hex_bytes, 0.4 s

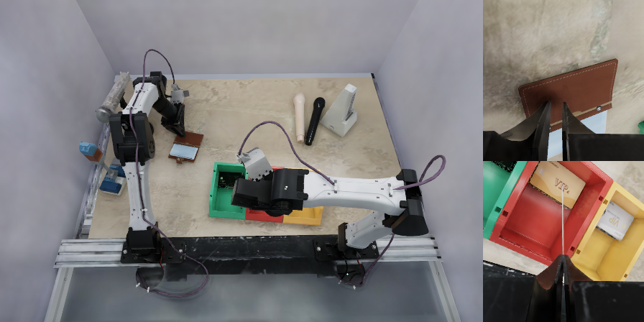R 82 755 310, -5 76 64, 85 -30 42, 1. L -235 911 622, 42 91 5, 89 -40 -21, 9. Camera 933, 0 88 48, 100 0 0

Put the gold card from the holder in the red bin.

72574B91D7236E29CAFFF8018037FA800800800E41
